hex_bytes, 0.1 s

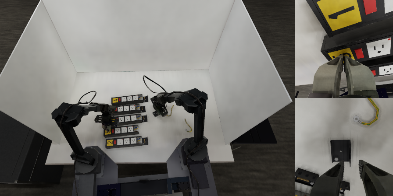R 54 1013 459, 1 100 -1, 51 -2 -86, 21. L -284 1014 332, -8 94 -33, 97 0 -24, 0. Camera 1071, -2 87 49, 100 2 0

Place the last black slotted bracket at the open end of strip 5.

7FA7FF856800800800AFD800800800800800800FFF
